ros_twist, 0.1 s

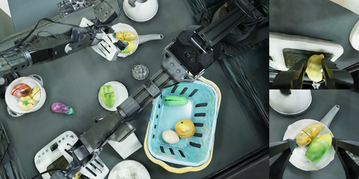R -113 96 75, -9 71 -70, 95 27 15, 61. L 207 -183 52, 25 -46 -85, 90 44 3, 26. Camera 164 11 753, -14 8 -99, 43 90 1

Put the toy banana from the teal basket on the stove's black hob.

right_twist: {linear: {x: 0.000, y: 0.000, z: 0.000}, angular: {x: 0.00, y: 0.00, z: 0.00}}
right_gripper: {position: 0.061}
left_twist: {linear: {x: -0.001, y: 0.002, z: -0.025}, angular: {x: 0.00, y: -0.02, z: 0.02}}
left_gripper: {position: 0.015}
